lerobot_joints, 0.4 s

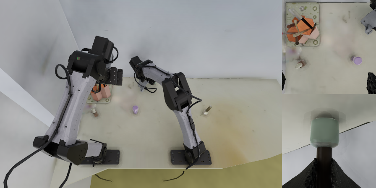R joints 32 135 108 -52 41 -107, 473 -64 60, 47 -49 -74, 72 69 0, 16. L joints -17 76 98 -85 -7 -14, 266 174 308, 45 -1 -89, -2 -100 0, 94. Camera -141 44 856, 52 -2 -85, 0 -100 3
{"right_j1.pos": 32.2, "right_j2.pos": 134.6, "right_j3.pos": 108.0, "right_j4.pos": -52.2, "right_j5.pos": 41.4, "right_j6.pos": -106.5, "right_grip.pos": 17, "left_j1.pos": -16.5, "left_j2.pos": 76.3, "left_j3.pos": 98.0, "left_j4.pos": -85.3, "left_j5.pos": -6.5, "left_j6.pos": -14.0, "left_grip.pos": 100}

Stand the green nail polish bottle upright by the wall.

{"right_j1.pos": 33.3, "right_j2.pos": 135.9, "right_j3.pos": 108.1, "right_j4.pos": -50.0, "right_j5.pos": 43.7, "right_j6.pos": -107.3, "right_grip.pos": 0, "left_j1.pos": -16.5, "left_j2.pos": 76.3, "left_j3.pos": 98.0, "left_j4.pos": -85.3, "left_j5.pos": -6.5, "left_j6.pos": -14.0, "left_grip.pos": 100}
